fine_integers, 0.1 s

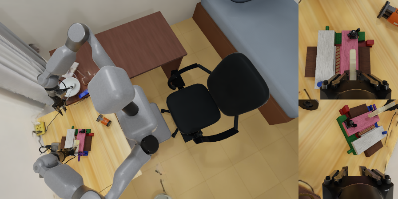R 465 -269 133, 29 42 -86, 70 52 49, 27. L 473 -6 99, -11 -24 -96, -91 42 0, 14. Camera -7 210 1188, -13 -28 -95, -90 43 0
46536,-26927,13341,12705,26684,8026,2674,47326,-582,9945,15633,-24544,2095,1447

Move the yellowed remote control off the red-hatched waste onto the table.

46536,-26927,13341,12712,26671,8022,2560,43758,4266,9370,15625,-24572,2036,1152
